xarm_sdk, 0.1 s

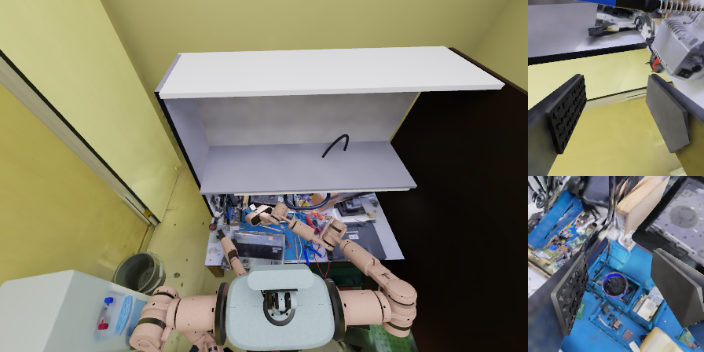R 564 121 102, 57 41 -71, 58 -81 0, 52. L 389 283 156, 83 49 -28, -29 -5 -96, 50. Camera -66 37 1241, 63 -1 -78, -3 -100 -1
right.set_servo_cartesian([563.9, 120.7, 102.0, -179.9, -44.7, 35.5])
right.set_gripper_position(538)
left.set_servo_cartesian([388.7, 283.1, 156.0, -106.1, 5.8, -60.8])
left.set_gripper_position(515)

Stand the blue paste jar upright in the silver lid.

right.set_servo_cartesian([563.7, 122.1, 97.3, -180.1, -44.8, 35.9])
right.set_gripper_position(524)
left.set_servo_cartesian([388.8, 283.1, 155.9, -106.1, 5.9, -60.8])
left.set_gripper_position(516)
